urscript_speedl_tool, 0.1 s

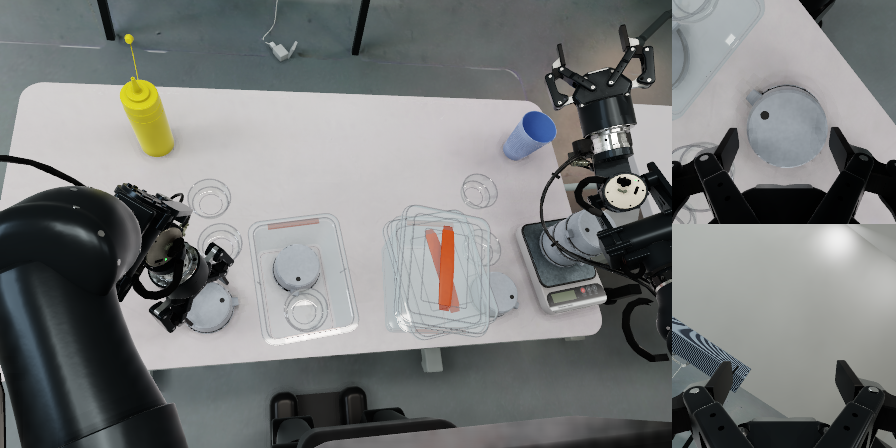R 505 490 543, -19 -24 95, 82 -57 3, 87. L -90 798 146, 21 97 -15, -59 1 -81, 87. Camera 851, 16 92 35, 99 -17 0

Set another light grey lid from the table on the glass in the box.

speedl(in_tool([0.000, 0.000, 0.000, 0.00, 0.00, 0.00]), a=5) # right
rq_move(0) # right
speedl(in_tool([-0.013, 0.001, 0.050, -0.02, 0.01, 0.00]), a=5) # left
rq_move(0) # left
